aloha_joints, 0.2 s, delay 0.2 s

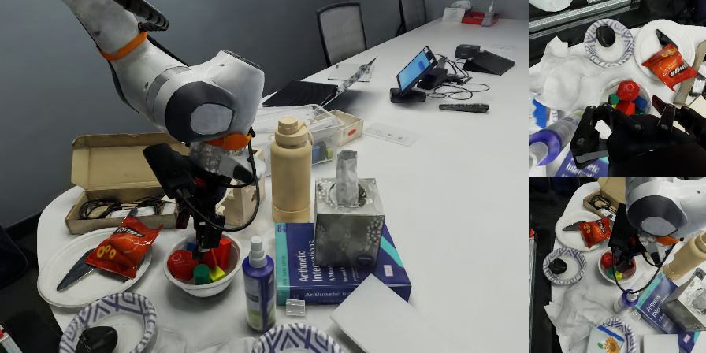R joints 8 7 0 -145 18 133 13, 361 93 101, -34 19 -92, 37 93 6, 88. Camera 69 -349 558, 65 55 -53, 63 -78 -4
[0.135, 0.116, -0.001, -2.533, 0.314, 2.320, 0.232, 1.00]

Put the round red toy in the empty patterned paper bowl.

[0.153, 0.173, 0.006, -2.541, 0.320, 2.357, 0.275, 1.00]
